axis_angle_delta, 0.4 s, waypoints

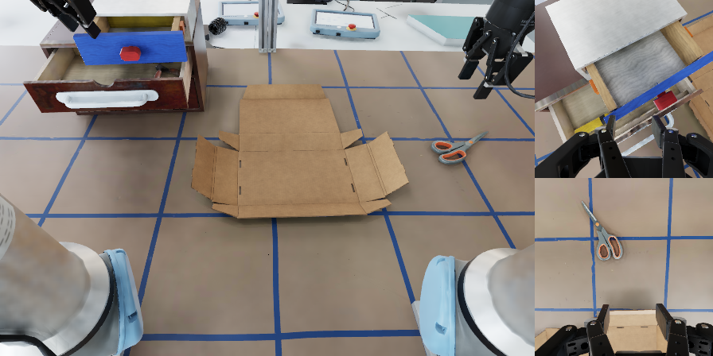R 437 -370 242, 0 0 -100, -100 -2 0, 60. L 539 360 292, 36 -17 -92, -45 -89 -1, 51. Camera -78 32 577, 65 -3 -76, -2 -100 2

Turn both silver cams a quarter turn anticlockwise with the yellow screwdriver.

right position: 0.0 0.0 0.0; rotation: -0.20 0.25 -0.95 0.1; gripper: 6.0
left position: 1.8 10.3 2.2; rotation: 0.04 0.19 -0.98 42.4; gripper: 4.0
